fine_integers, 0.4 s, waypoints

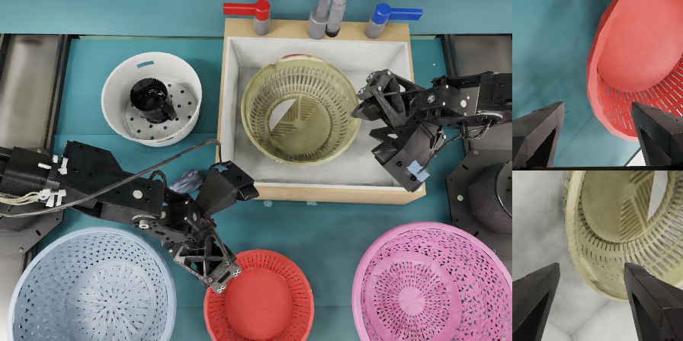R 113 -186 132, 24 41 -88, 49 73 48, 44. L -117 68 90, -29 -29 -91, -64 -64 41, 47. Camera -129 3 677, 28 0 -96, 0 -100 0
11341,-18579,13241,8405,28115,7231,4441,-11681,6812,8958,25293,-10486,-2302,4690

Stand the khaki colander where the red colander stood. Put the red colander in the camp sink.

10336,-18562,12555,7785,28477,6917,4568,-11681,6829,8952,25293,-10487,-2302,4606
